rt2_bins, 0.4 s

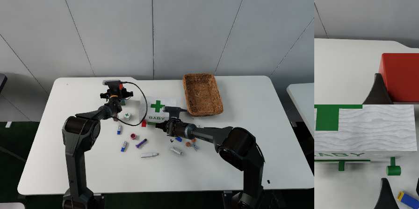R 354 -55 88, 49 -6 -87, -12 -99 1, 37. L 559 231 128, 87 4 -50, 4 -100 0, 49. Camera -89 43 963, 55 -2 -84, -2 -100 1

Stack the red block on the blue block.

0 128 128 128 128 128 128 161 128 128 127 126 129 128 62
